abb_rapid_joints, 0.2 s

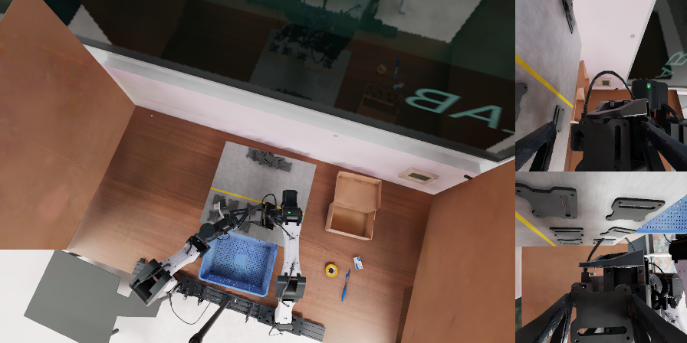R joints 14 122 112 -77 -59 97, 370 0 221, -20 84 -50, -98 -20 5, 49. L joints -25 87 32 51 16 -89, 375 28 222, 75 -65 -7, 5 -4 100, 69. Camera 228 -86 1475, 25 10 -96, 31 -95 -1
T_ROB_R: MoveAbsJ [14.3,122.3,112.3,-76.9,-59.4,97.0], vmax, fine, tool0;
T_ROB_R: g_MoveTo 48.8;
T_ROB_L: MoveAbsJ [-25.2,87.3,32.4,50.9,16.4,-88.7], vmax, fine, tool0;
T_ROB_L: g_MoveTo 69.4;

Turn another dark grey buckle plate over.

T_ROB_R: MoveAbsJ [13.5,120.2,113.3,-79.6,-51.7,85.1], vmax, fine, tool0;
T_ROB_R: g_MoveTo 5.0;
T_ROB_L: MoveAbsJ [-24.6,84.8,38.5,36.3,14.6,-82.0], vmax, fine, tool0;
T_ROB_L: g_MoveTo 69.9;
